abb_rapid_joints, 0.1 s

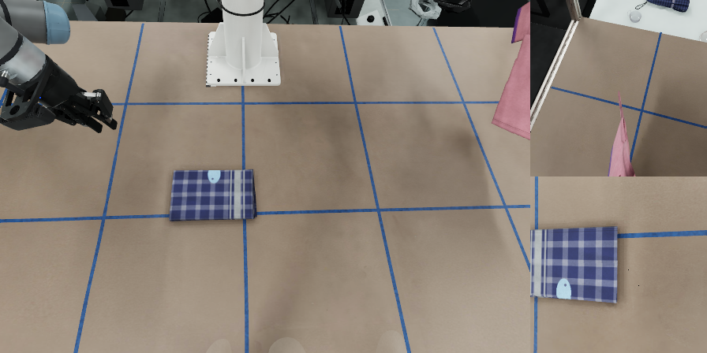R joints 55 -77 116 -81 136 56, 462 -316 252, 0 30 -95, -1 -95 -30, 37. L joints -128 -96 -131 -41 -135 15, 358 819 604, 39 10 -92, 23 -97 -1, 12. Camera 851 -5 809, -41 7 -91, 5 100 5
T_ROB_R: MoveAbsJ [55.4,-77.0,115.7,-81.1,136.0,56.2], vmax, fine, tool0;
T_ROB_R: g_MoveTo 36.6;
T_ROB_L: MoveAbsJ [-127.8,-96.2,-130.5,-40.8,-135.0,14.8], vmax, fine, tool0;
T_ROB_L: g_MoveTo 12.3;

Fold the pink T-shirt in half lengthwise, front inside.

T_ROB_R: g_MoveTo 36.7;
T_ROB_L: MoveAbsJ [-117.7,-89.9,-137.3,-50.3,-132.5,1.1], vmax, fine, tool0;
T_ROB_L: g_MoveTo 0.1;
